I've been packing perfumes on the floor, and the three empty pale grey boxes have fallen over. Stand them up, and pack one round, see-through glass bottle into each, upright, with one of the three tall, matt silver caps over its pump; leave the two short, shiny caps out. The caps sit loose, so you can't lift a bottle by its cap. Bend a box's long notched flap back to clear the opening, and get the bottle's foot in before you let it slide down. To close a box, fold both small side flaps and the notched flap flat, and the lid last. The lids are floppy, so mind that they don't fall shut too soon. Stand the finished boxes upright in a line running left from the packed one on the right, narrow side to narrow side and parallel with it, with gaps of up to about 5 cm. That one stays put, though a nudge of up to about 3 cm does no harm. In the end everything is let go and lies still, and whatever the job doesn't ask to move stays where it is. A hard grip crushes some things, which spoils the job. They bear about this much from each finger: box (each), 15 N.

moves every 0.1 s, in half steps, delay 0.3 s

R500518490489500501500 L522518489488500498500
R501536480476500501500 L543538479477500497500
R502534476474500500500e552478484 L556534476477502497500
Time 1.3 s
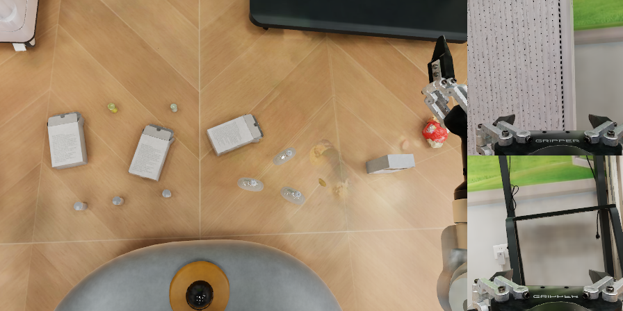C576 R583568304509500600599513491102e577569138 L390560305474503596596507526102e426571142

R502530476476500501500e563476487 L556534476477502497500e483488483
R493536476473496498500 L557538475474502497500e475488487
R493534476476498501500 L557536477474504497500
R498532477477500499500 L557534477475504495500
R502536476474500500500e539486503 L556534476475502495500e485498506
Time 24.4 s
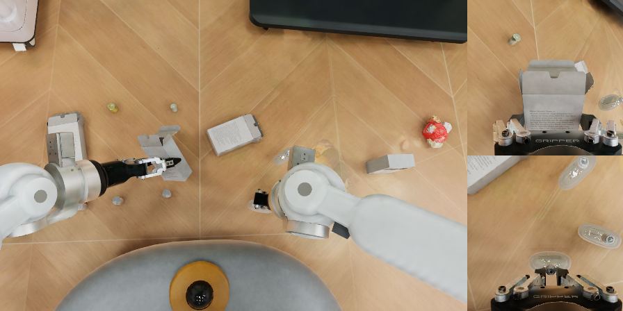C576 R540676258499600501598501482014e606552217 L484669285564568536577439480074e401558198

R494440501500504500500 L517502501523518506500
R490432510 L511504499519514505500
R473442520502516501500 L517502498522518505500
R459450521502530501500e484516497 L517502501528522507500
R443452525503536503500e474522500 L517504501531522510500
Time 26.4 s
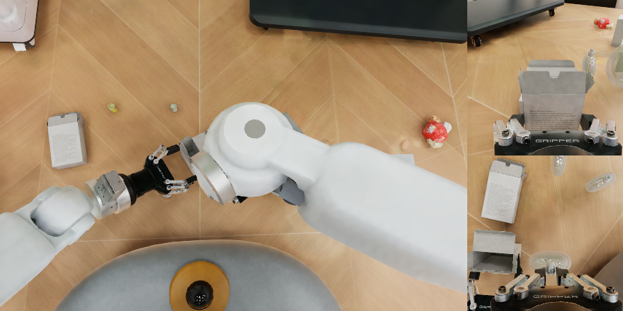C576 R512645269500600500559500419014e592554227 L499675286573550546553501415074e416564205

R485488509502508501500e493486518 L497516497
R488488508502506501500e498484519 L497512497
R497492510 L497508497
R499496504 L496504499
hold
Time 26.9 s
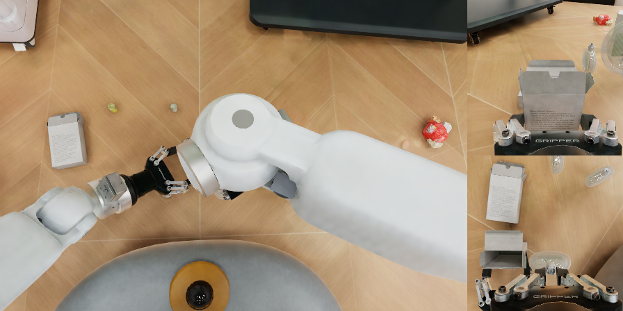C576 R510643269500600500553500415014e591551231 L499678286574550546552502414074e419565206

R497498503
R497498503
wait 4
R484500526 L498504499
R470500553 L498506499
R467500566 L501508498
R470500568 L504504501
R468504570
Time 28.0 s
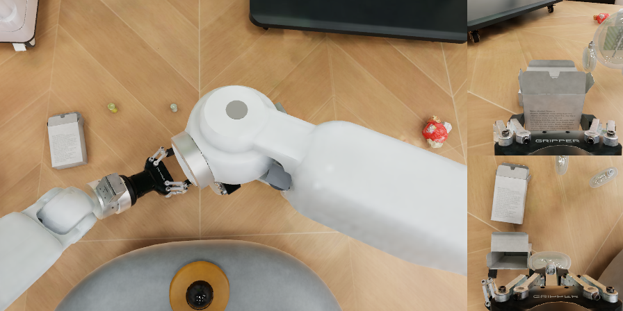C576 R506643274500600500554500416014e587550234 L498679286573550546552502415074e420565206

R470502561
R482516532
R489530507
R483526486
R471516476
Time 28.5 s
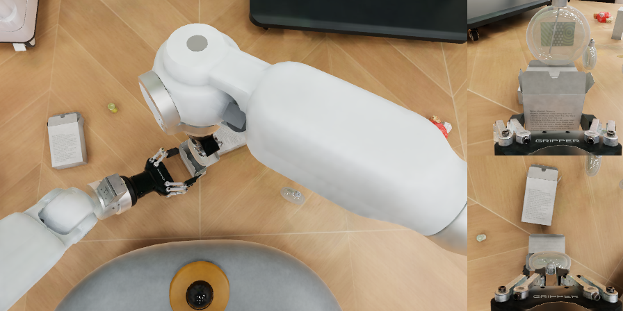C576 R499644288500600501553501415014e575549239 L498680286573550546552502415074e421566206

R481510485
R503510497
R513522503
R510530500
R504522495 L500500500500500500514
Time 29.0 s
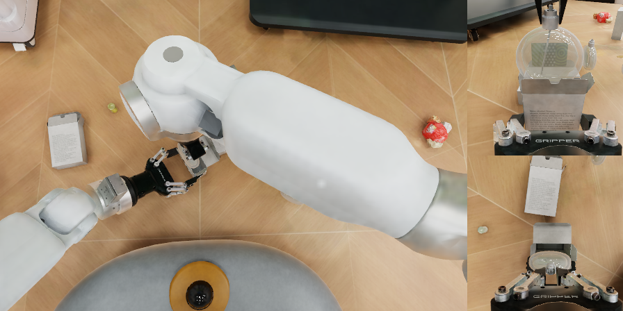C576 R494647286500600501553501415014e571551239 L498680286573550546552502415074e421566206

R502510494 L500500500500500500512
R503504497 L500500500500500500509
R503502497
R503502497
R503502497
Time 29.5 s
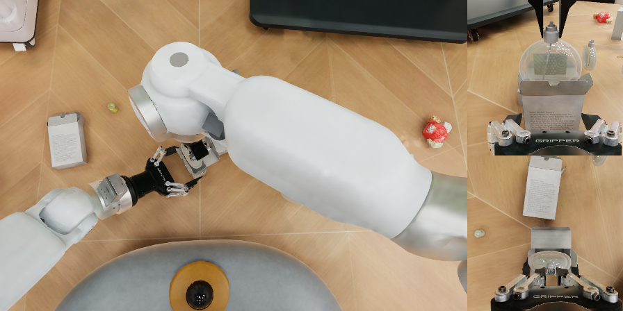C576 R495651286500600501553501415014e570552238 L498680286573550546552502415086e421566206

R504504498
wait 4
R500512500 L482488488
R500522500 L462474477
R498528499 L447472467e425484459
R497530497 L454472465e435484457
R497540497 L461466468
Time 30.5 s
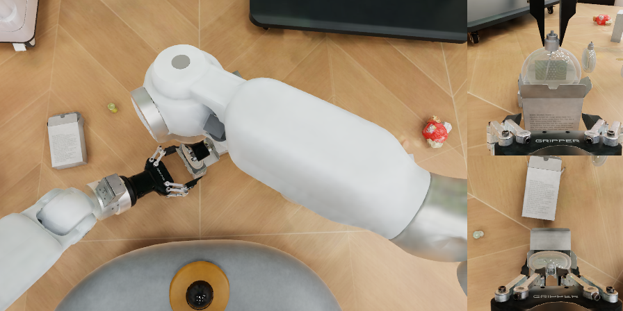C576 R496653286500600501553501415014e569553238 L495677285573550546552502415086e416564204

R497550497 L457466470
R497554497 L472482480
R497548497 L492494491
R498536496 L504500495
R497528497
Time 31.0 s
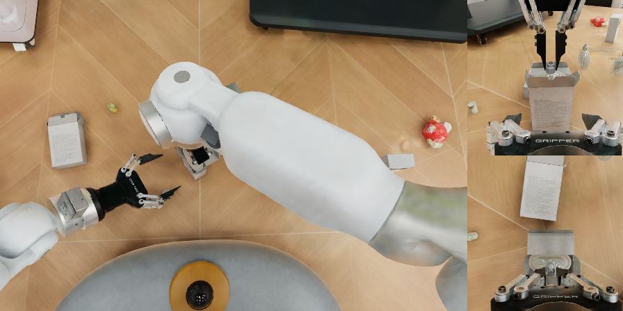C576 R496664287500600501553501415014e566555236 L484670278573550546552502415086e403560197

R496524499
R496520499
R497514497
R497512497
R496512499
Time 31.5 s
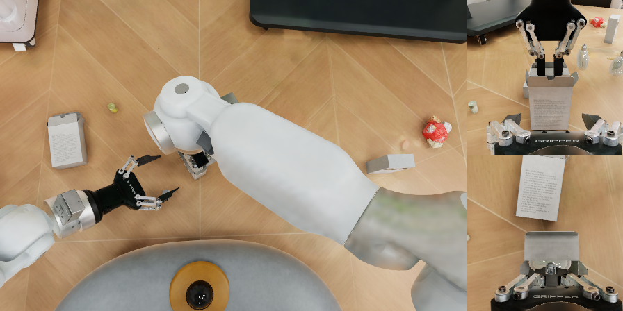C576 R496671286500600501553501415014e561557234 L485670278574550546552502415086e401559196

R496514499
R496514499
R496512499
R496506499
R496502499
